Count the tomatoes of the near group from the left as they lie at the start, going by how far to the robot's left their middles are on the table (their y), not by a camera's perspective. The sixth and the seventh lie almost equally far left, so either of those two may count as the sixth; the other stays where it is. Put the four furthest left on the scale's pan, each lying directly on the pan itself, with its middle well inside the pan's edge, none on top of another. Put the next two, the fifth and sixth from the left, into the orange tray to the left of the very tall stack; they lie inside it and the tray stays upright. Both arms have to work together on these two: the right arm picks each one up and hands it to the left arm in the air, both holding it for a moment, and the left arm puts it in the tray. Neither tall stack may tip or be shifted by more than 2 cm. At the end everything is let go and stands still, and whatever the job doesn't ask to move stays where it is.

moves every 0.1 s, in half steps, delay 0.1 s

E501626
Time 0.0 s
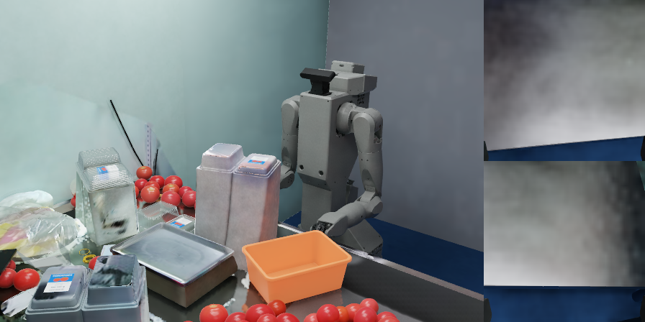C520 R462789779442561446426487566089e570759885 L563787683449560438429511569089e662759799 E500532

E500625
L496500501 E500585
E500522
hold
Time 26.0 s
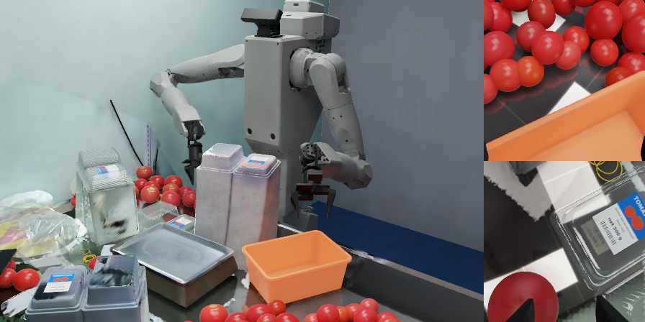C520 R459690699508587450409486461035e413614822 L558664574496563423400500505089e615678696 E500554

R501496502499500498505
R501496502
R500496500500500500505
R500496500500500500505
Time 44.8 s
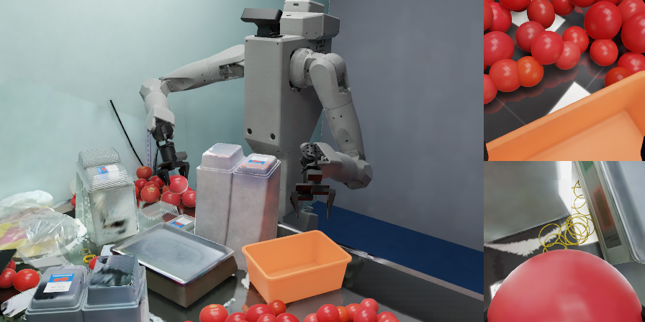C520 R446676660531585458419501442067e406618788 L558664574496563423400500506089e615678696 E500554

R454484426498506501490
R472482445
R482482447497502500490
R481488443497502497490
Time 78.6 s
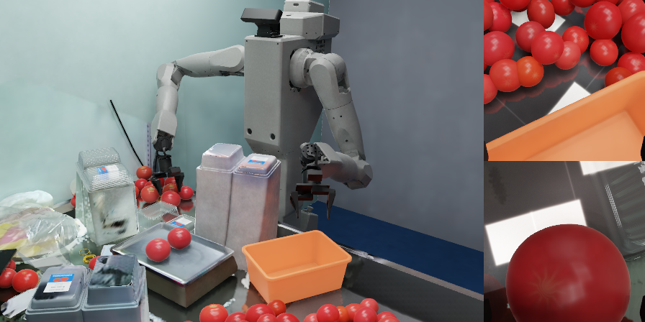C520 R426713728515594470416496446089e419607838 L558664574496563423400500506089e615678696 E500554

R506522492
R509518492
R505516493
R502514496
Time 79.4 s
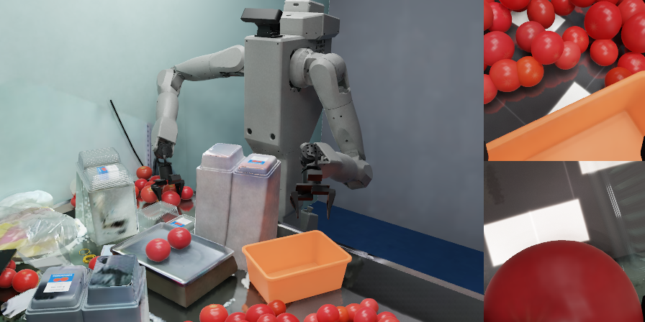C520 R427720726515594470416496446089e419613835 L558664574496563423400500506089e615678696 E500554

R503502500500500500490
R500498500500500500481
R499496498500500500481
R499496498500500500481
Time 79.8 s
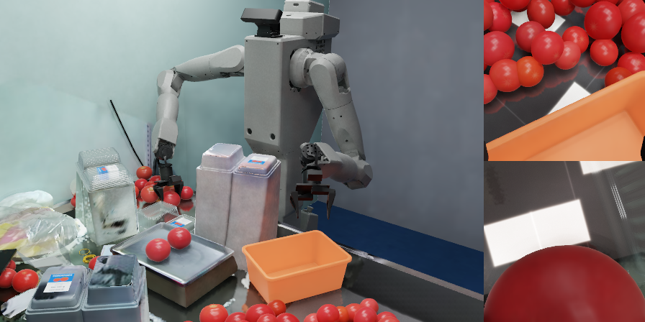C520 R427722726515594470416496446073e419614835 L558664574496563423400500506089e615678696 E500554

R499496498500500500481
R498496501500500500490
R498498501500500500490
R500498500500500500490
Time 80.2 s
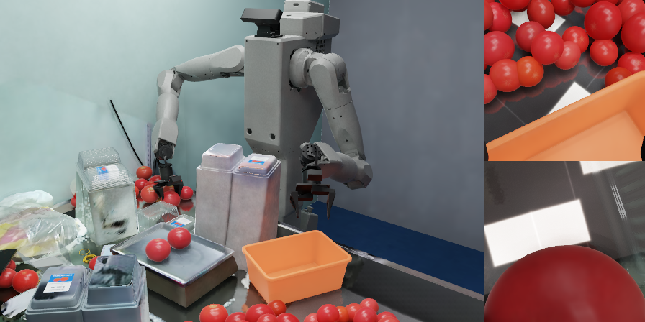C520 R427722726515594470416497446071e419613835 L558664574496563423400500506089e615678696 E500554

hold
R497496500
R499496498
hold
R498482501
R498468501
R500444500
R499424498
R495400491
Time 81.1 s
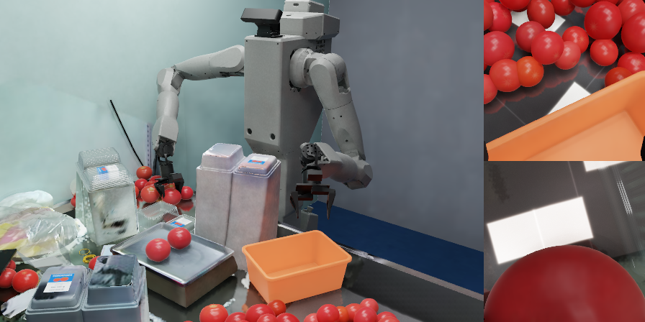C520 R428719727516595472416498446071e419612836 L558664574496563423400500506089e615678696 E500554

R495390491
R515398462497498503490
R529414432
R545442413494496499490
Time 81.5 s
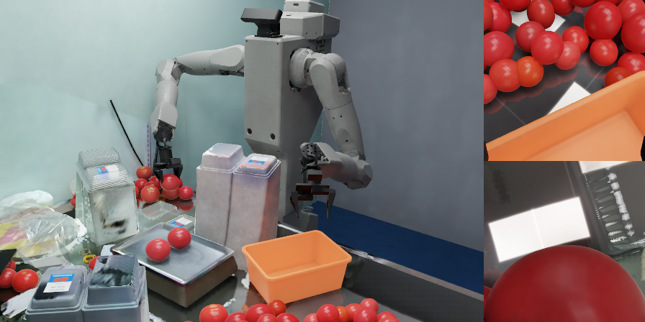C520 R428700724513595472415496447071e418603838 L558664574496563423400500506089e615678696 E500554

R553462414492494496490
R547474422494496499490
R526480450
R525480446496496498490
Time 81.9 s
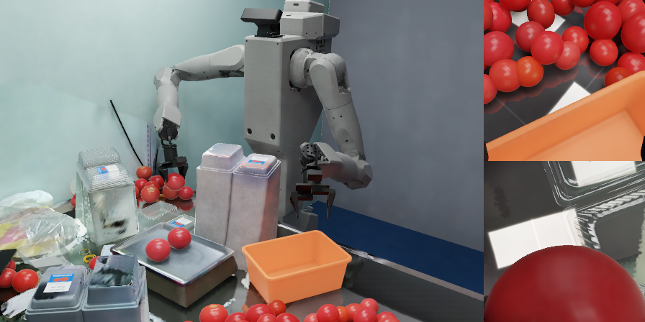C520 R436695710514594470416495445071e416612830 L558664574496563423400500506089e615678696 E500554

R529482437
R530480423496496501490
R525482440493496501490
R520482442494496499490
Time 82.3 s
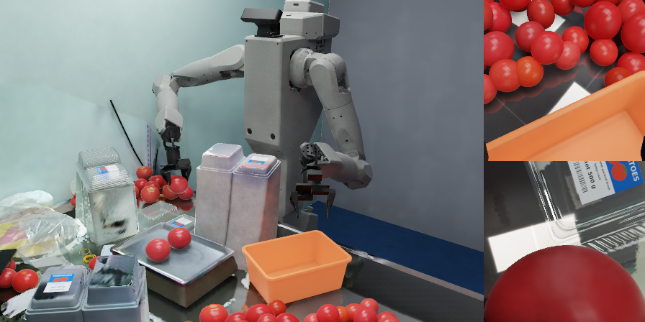C520 R441693700515594470417495444071e415620822 L558664574496563423400500506089e615678696 E500554

R510484437
R509480417
R512478436493496501490
R510478440494496499490
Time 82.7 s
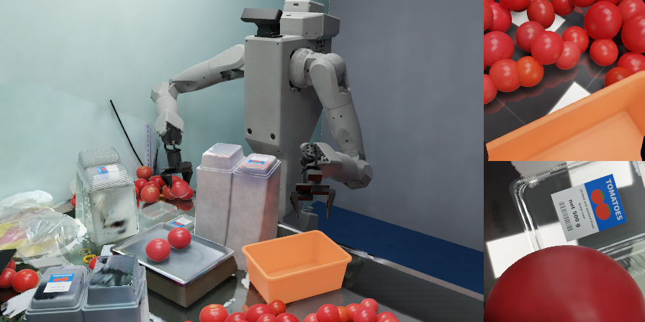C520 R442693691515594470417495444071e415625813 L558664574496563423400500506089e615678696 E500554

R500482438
R491480417496498501490
R500476435493496501490e488498445
R500476440494496499490e488490448
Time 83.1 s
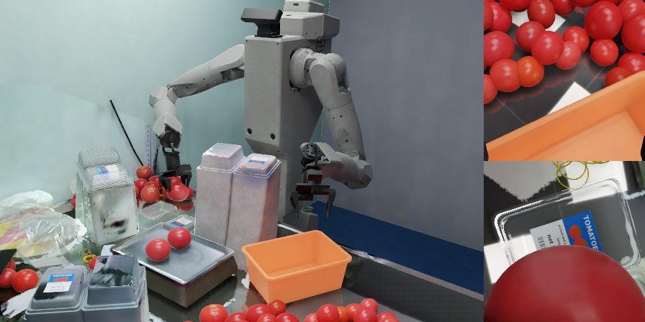C520 R442692678516594468419494442071e414630801 L558664574496563423400500505089e615678696 E500554

R488476435
R474476415496498501490
R486474436494498502490
R491476442494496499490
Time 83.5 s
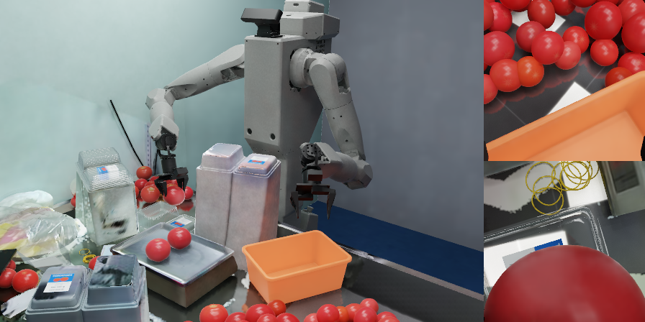C520 R440690667516593468419493441071e413630791 L558664574496563423400500505089e615678696 E500554

R487480438
R470482423
R480472438494498502490
R487472441493496501490e490478451
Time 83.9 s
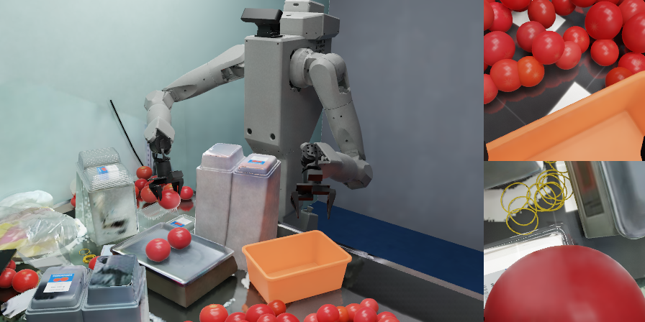C520 R436690657516593467420493441071e412630781 L558664574496563423400500505089e615678696 E500554

R489480436496494498490e494478443
R468476420
R478468435494500502490
R489468439494498502490
